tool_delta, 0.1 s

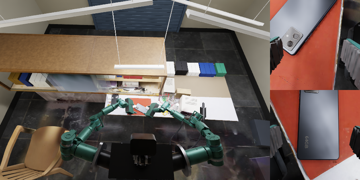R 131 1462 540, -39 86 31, 50 -8 86, 80. L 11 1465 550, 50 86 4, 7 0 -100, 69. Camera 1528, 1 88 47, 100 -1 0

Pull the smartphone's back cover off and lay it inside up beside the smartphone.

R498504502499500500500 L502500502499500502500
